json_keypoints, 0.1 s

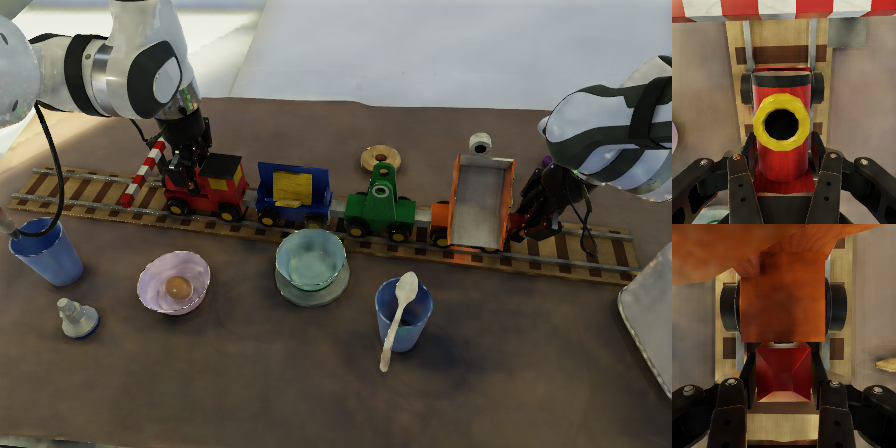R 558 -250 49, 0 32 -95, 100 -7 -2, 39. L 602 330 84, 0 1 -100, 99 -11 0, 55. Camera 9 2 705, 63 8 -77, 9 -100 -3
{"right": {"points": [557.1, -289.0, 162.9, 527.9, -247.9, 50.0, 587.1, -252.2, 48.8]}, "left": {"points": [602.3, 329.2, 203.8, 639.4, 326.1, 83.8, 565.3, 334.1, 83.9]}}

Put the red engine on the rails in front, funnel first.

{"right": {"points": [554.8, -292.7, 164.6, 520.5, -253.1, 50.9, 592.1, -258.5, 50.1]}, "left": {"points": [603.5, 325.8, 201.9, 656.7, 321.0, 81.9, 550.3, 332.4, 82.0]}}
